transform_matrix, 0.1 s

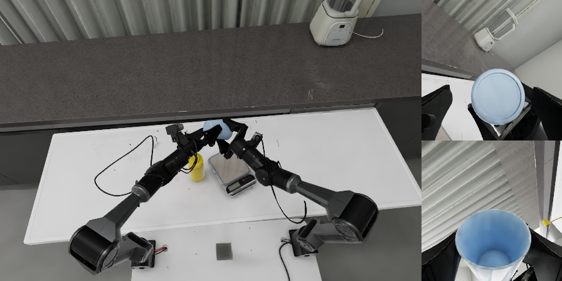R 340 -17 300, 83 56 -5, -31 39 -87, 72. L 325 29 319, 69 -72 -9, -42 -50 76, 99. Camera -131 46 1018, 51 -2 -86, -6 -100 -1
right matrix: 0.461 -0.314 0.830 0.340 -0.737 0.385 0.555 -0.017 -0.494 -0.868 -0.054 0.300; gripper: 0.072
left matrix: 0.593 -0.422 0.686 0.325 0.483 -0.495 -0.722 0.029 0.644 0.759 -0.090 0.319; gripper: 0.099

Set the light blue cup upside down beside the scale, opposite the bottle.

right matrix: 0.461 -0.318 0.829 0.340 -0.737 0.382 0.557 -0.016 -0.494 -0.868 -0.059 0.298; gripper: 0.062
left matrix: 0.584 -0.430 0.689 0.328 0.474 -0.508 -0.719 0.025 0.659 0.746 -0.092 0.320; gripper: 0.100
